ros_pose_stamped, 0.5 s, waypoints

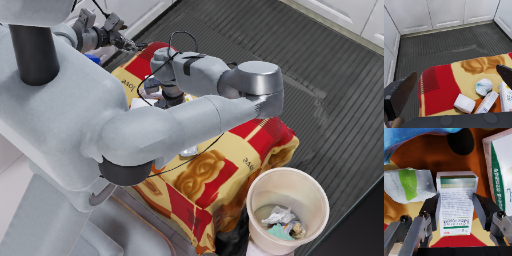R 365 -34 557, 9 -16 -98, 68 73 -6, 45. L 425 210 769, 81 -13 -57, -15 -99 1, 100. Camera -207 -530 1810, 39 32 -86, 63 -78 0
right_pose: {position: {x: 0.3652, y: -0.0338, z: 0.5567}, orientation: {x: 0.363, y: 0.927, z: -0.059, w: 0.074}}
right_gripper: {position: 0.0450}
left_pose: {position: {x: 0.4248, y: 0.2103, z: 0.7685}, orientation: {x: 0.884, y: -0.063, z: 0.461, w: 0.039}}
left_gripper: {position: 0.1003}

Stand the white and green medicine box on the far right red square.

right_pose: {position: {x: 0.3682, y: -0.0320, z: 0.6143}, orientation: {x: 0.364, y: 0.927, z: -0.056, w: 0.076}}
right_gripper: {position: 0.0423}
left_gripper: {position: 0.1004}
